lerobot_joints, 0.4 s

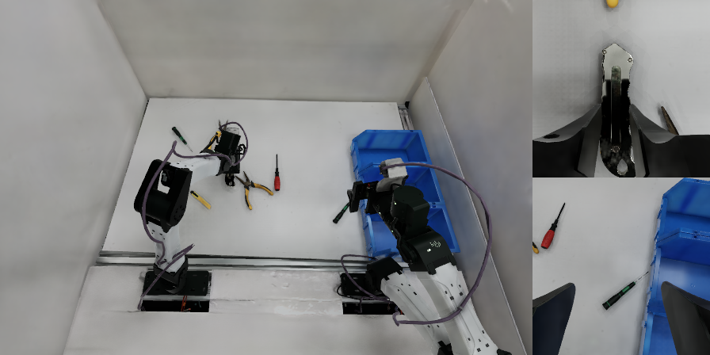R joints 21 28 42 -36 8 3, 219 -244 243, 91 20 -36, 21 -98 0, 89. L joints -22 109 65 -12 -13 -17, 415 169 29, 60 0 -80, -1 -100 0, 30. Camera -165 34 972, 50 0 -87, 1 -100 1
{"right_j1.pos": 21.2, "right_j2.pos": 28.2, "right_j3.pos": 41.7, "right_j4.pos": -35.6, "right_j5.pos": 7.9, "right_j6.pos": 2.9, "right_grip.pos": 100, "left_j1.pos": -22.1, "left_j2.pos": 108.9, "left_j3.pos": 64.9, "left_j4.pos": -11.6, "left_j5.pos": -12.8, "left_j6.pos": -16.9, "left_grip.pos": 34}

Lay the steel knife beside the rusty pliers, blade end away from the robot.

{"right_j1.pos": 21.2, "right_j2.pos": 28.2, "right_j3.pos": 41.7, "right_j4.pos": -35.6, "right_j5.pos": 7.9, "right_j6.pos": 2.9, "right_grip.pos": 100, "left_j1.pos": -21.7, "left_j2.pos": 109.8, "left_j3.pos": 62.0, "left_j4.pos": -5.8, "left_j5.pos": -14.5, "left_j6.pos": -17.7, "left_grip.pos": 0}
